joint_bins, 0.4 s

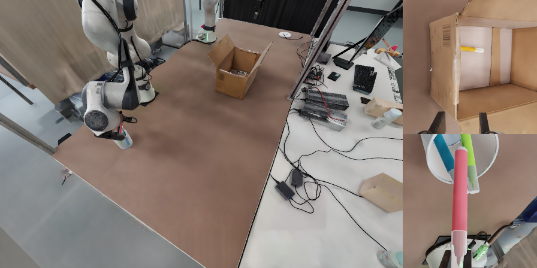R joints -23 17 -33 -114 -4 84 10, 189 -869 207, -55 45 -70, -81 -48 33, 15. L joints 11 -2 -31 -112 -33 118 -7, 525 222 385, 1 -53 -85, 2 -85 53, 34. Camera 846 -1152 849, -29 50 -82, 87 49 -1

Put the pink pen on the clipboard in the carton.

128 124 129 129 126 122 129 0 128 128 128 128 128 128 128 100
